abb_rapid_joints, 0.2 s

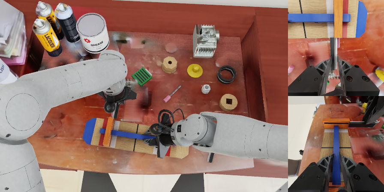R joints -157 47 126 -120 74 7 11, 321 0 44, 7 66 -75, 100 -10 0, 18. L joints 147 77 -120 -89 -2 -38 -32, 439 106 61, 1 1 -100, 10 99 1, 17. Camera 103 -12 972, 38 2 -93, 6 -100 0
T_ROB_R: MoveAbsJ [-156.8,47.3,125.7,-119.8,74.4,6.7,11.1], vmax, fine, tool0;
T_ROB_R: g_MoveTo 17.8;
T_ROB_L: MoveAbsJ [146.8,77.4,-119.8,-89.5,-1.7,-38.2,-32.5], vmax, fine, tool0;
T_ROB_L: g_MoveTo 17.4;

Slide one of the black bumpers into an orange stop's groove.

T_ROB_R: MoveAbsJ [-156.9,47.4,125.6,-119.9,74.4,6.9,11.0], vmax, fine, tool0;
T_ROB_R: g_MoveTo 0.0;
T_ROB_L: MoveAbsJ [146.5,77.2,-119.8,-90.1,-1.8,-37.9,-32.5], vmax, fine, tool0;
T_ROB_L: g_MoveTo 0.0;
